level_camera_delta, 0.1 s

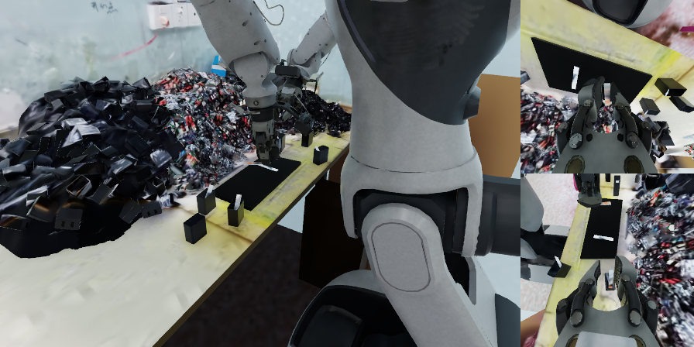R 56 354 939, -36 53 -77, -90 0 43, 23. L 17 393 737, 11 99 -3, -23 0 -97, 9. Camera 472, 0 51 86, 100 0 0

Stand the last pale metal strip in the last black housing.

R497505475510483496501 L479483476498486489491
